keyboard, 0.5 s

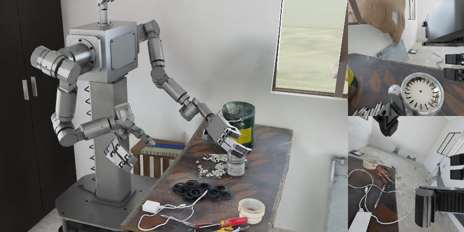R -121 646 1364, 88 35 -33, 43 -27 86, 124, tips -60 -28 152, -103 -170 146, -79 -190 142, -6 -90 64. L 283 779 1741, 65 65 39, 58 -10 -81, 104, tips -60 58 143, -84 174 130, -62 200 127, -11 105 33. Camera 926, 0 34 94, 100 0 0

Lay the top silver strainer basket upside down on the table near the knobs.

L> d1 r2 w1
